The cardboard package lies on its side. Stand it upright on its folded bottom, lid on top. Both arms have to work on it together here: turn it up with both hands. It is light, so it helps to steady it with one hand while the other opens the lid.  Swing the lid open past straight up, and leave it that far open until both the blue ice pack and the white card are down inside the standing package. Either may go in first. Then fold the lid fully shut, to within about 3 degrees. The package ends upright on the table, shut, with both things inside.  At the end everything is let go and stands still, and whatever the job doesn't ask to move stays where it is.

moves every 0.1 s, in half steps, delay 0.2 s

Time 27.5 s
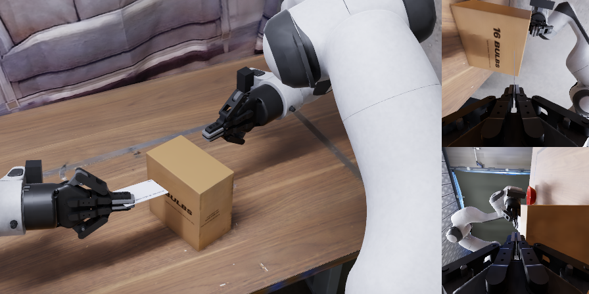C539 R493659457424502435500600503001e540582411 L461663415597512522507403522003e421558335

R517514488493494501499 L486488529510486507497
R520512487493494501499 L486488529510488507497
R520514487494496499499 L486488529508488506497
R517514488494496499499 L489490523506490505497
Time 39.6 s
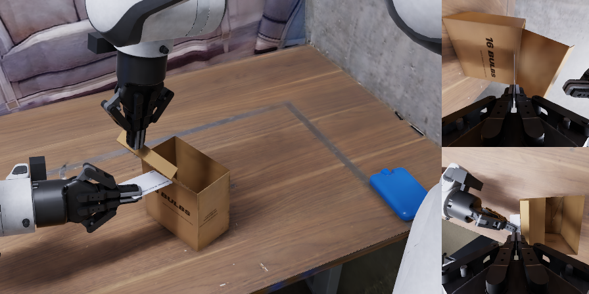C539 R465640425486598485571520567001e552537354 L463662419594514532508402519003e424555333

R531494533498512499537 L482494482500502504497
R565488563496522498537 L462488464502506510497
R597484589495532496537 L444480446501510516497
R617480601494536495525 L433472436502510519497
R619480598493542492514 L433462436501512521497
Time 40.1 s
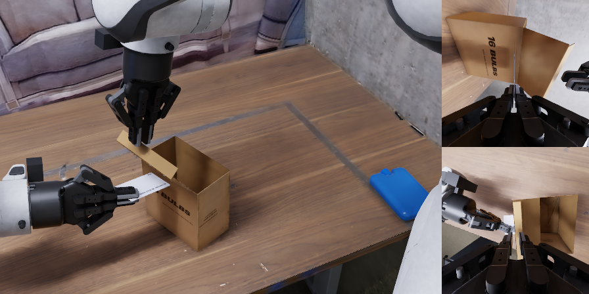C539 R468640430485598486575521563019e553537354 L461663417594516530511402519003e424555332

R615482589491544491500 L438456436502512523497
R599490570492548489500 L456446452501514525497
R587498555491550487500 L474440467500516527497
R574506540492554485500 L492432485499518529497
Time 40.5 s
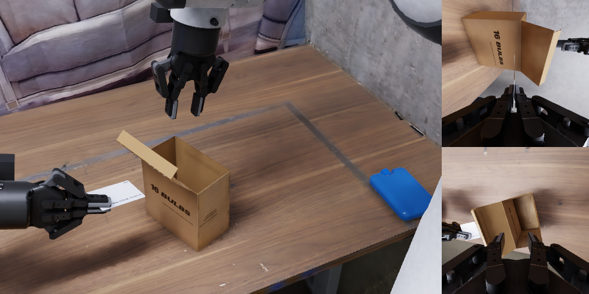C539 R485637444483598486586521546038e555537356 L451659409594525525521404515003e425550326

R567512530492556485500 L501426494499518530497
R565514522491558487500 L506426501498518532497
R564514520491560487500 L508426506499520535497
R565514516491560487500 L506428512499520535497
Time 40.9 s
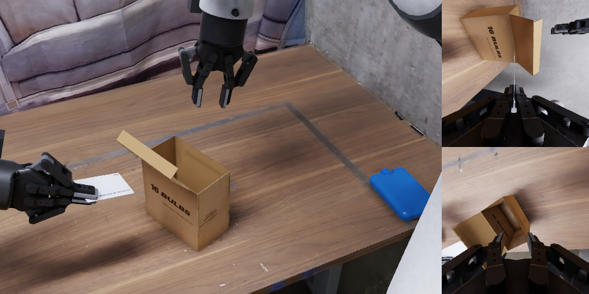C539 R497637451484598487597518516038e556538357 L448648406591537516536407510003e431544317

R567516513493560488500 L503430512500518536497
R566518510493560488500 L501432516500518536497
R567518508493560488500 L501434516500516536497
R566518510494560488500 L505438518500516536497
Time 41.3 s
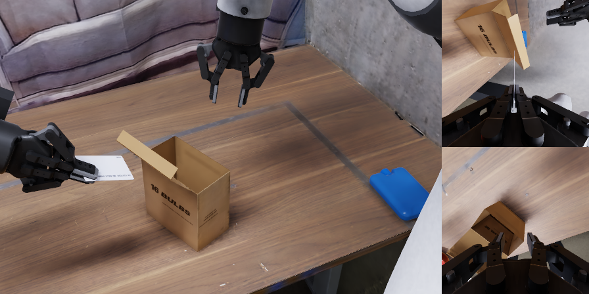C539 R504639455486598487598513486038e557538358 L450637406586551507551414504003e437540310

R566518510494560488500 L508442520500516536497
R565518512494560488500 L514450522500518536497
R565518512494560490500 L517456524500518536497
R567520513496560489500 L522464528500516536497
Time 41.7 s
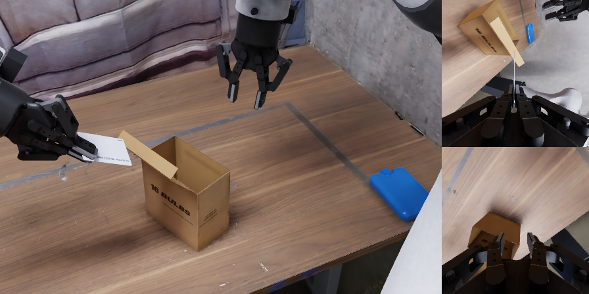C539 R513641457487598487590506457038e558538358 L451629407577564500564423497003e442539306

R569522513496560489500 L523472531501516534497
R571522514496560489500 L525478535503516535497
R571524514496560489500 L528482538503516535497
R574524516496560489500 L531486542505514536497
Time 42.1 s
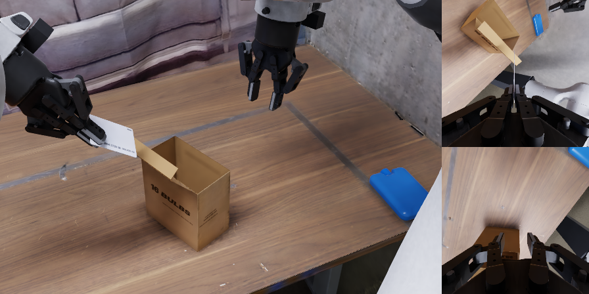C539 R520642459488599488575502434038e559538359 L454624409568573493573432490003e444538305

R576524517496560489500 L532486544505514536497
R579524516496560489500 L534488545505514536497
R581524517498560490500 L533488547503516535497
R581526517499560488500 L534490550504516533497
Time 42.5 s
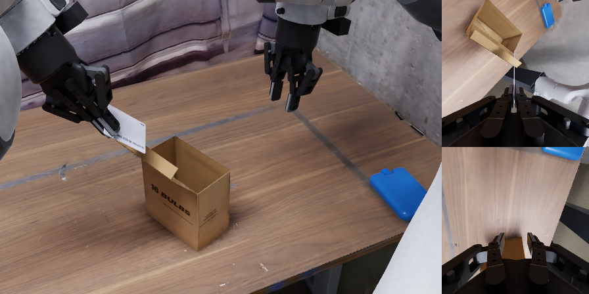C539 R530645462488599489552497415038e559538360 L459623412554583489581444481003e446538305

R581526517499560488500 L535492552504516533497
R582528515498560490500 L535494557505514531497
R581530517498560490500 L536496560505514531497
R581534517498562490500 L537498560505516531497
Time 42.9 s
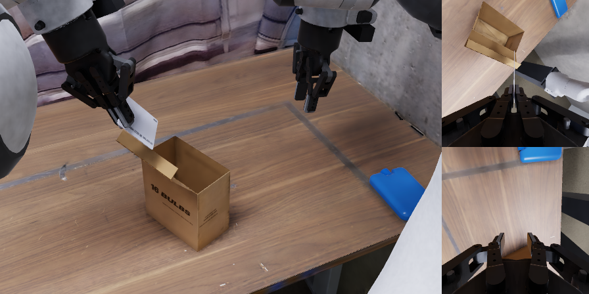C539 R540647466490599491524494403038e560538361 L464620414539591485586459471003e448538307

R579536516498562490500 L538498563505516531497
R574542516498562490500 L541500562506516529497
R573544515498560490500 L542502560506516529497
R568550515499562493500 L538508559506516529497
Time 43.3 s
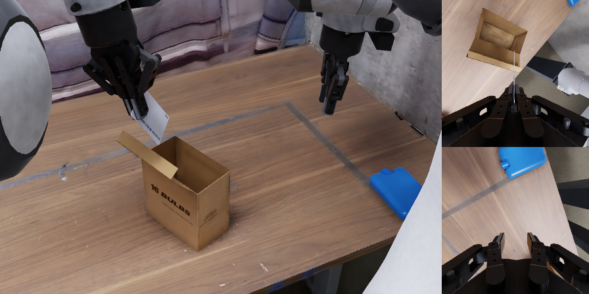C539 R553652469492599493490493401038e559539364 L469619419520597484589475461003e450539311

R565554516501562494500 L537512556506514529497
R561560516500562496500 L536522553504514529497
R559566515500562496500 L537532551504514529497
R558572513502564496500 L535544551504516529497
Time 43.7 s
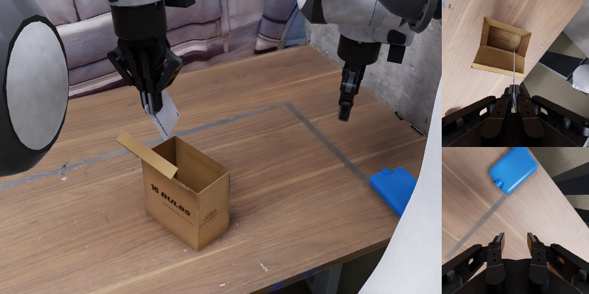C539 R562657472495600495464493407038e557541368 L473621423505599485587488452003e451541315

R557574515503564495500 L534554550504516529497
R558576513503564495500 L534564550505516527497
R556578512503564495500 L534568550507516528497
R556578512503564495500 L533572551507516526497
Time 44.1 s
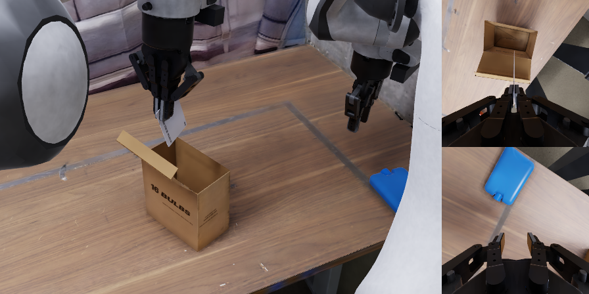C539 R570667474496600497438495422038e554544375 L476627426488598486582502443003e453543321

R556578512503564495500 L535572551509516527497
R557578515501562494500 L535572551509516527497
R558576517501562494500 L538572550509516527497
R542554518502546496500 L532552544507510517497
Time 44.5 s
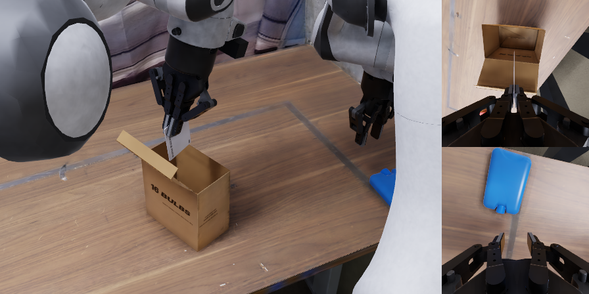C539 R577678476498600499417498445038e550548383 L479637429471595489575515435003e455547327

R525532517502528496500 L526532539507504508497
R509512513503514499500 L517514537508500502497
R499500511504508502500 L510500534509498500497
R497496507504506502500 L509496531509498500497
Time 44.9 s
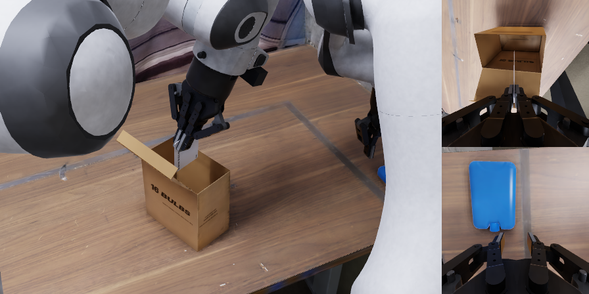C539 R584686477501600498407500463038e547553390 L482645430461592491568522430003e458550332

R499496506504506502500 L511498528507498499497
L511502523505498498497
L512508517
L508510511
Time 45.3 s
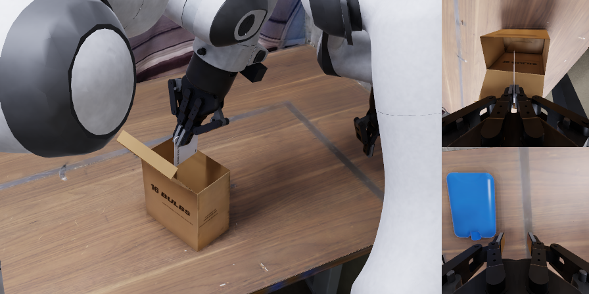C539 R583686478501600500406501465038e547554390 L482644433461592493569524432003e458551333

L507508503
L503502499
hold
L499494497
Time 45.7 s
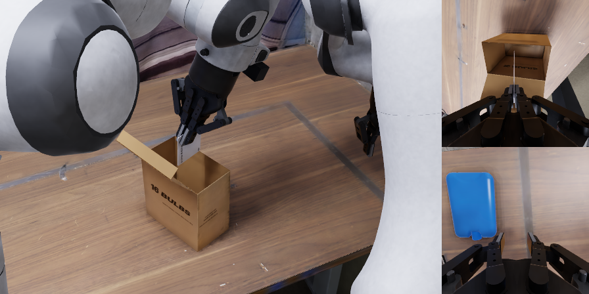C539 R584686478501600500406501466038e547554390 L483646435462592494569524432003e458552335

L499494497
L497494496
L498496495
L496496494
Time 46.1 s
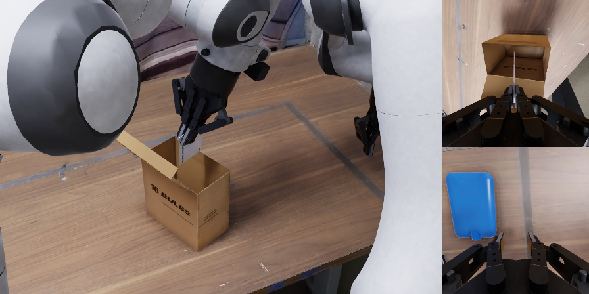C539 R583686478500600500406500466038e547554390 L483645435462592494569524432003e458552335

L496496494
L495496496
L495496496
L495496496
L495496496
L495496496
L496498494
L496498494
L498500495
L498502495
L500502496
